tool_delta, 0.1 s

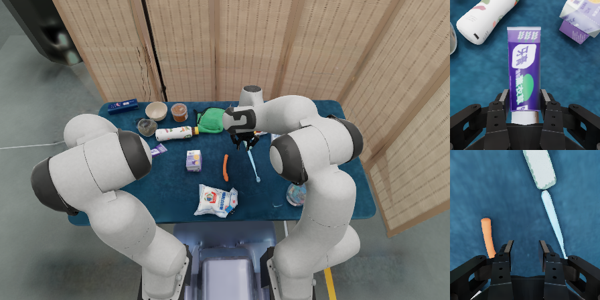R 104 1023 638, -4 98 -20, 99 1 -16, 31. L -357 1011 563, 36 87 34, 68 0 -73, 36. Camera 1128, 2 85 52, 100 -2 0

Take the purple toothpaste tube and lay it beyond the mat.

R510511509497502488501 L476479503500500498464
